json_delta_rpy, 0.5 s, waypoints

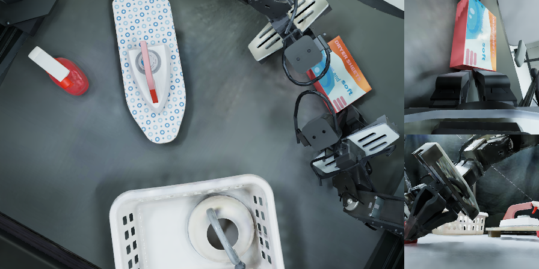R -140 103 16, -6 65 -75, -82 40 41, 0. L -75 225 22, -77 -25 -59, -64 31 70, 0. Camera 149 23 759, -6 -3 -100, -48 88 0

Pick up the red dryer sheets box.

{"right": {"position": {"x": 5.8, "y": 6.0, "z": 6.0}, "rotation": {"roll": 0.2, "pitch": 0.4, "yaw": -0.6}}, "left": {"position": {"x": -2.3, "y": 1.1, "z": -1.5}, "rotation": {"roll": 0.3, "pitch": 0.0, "yaw": -0.7}}}
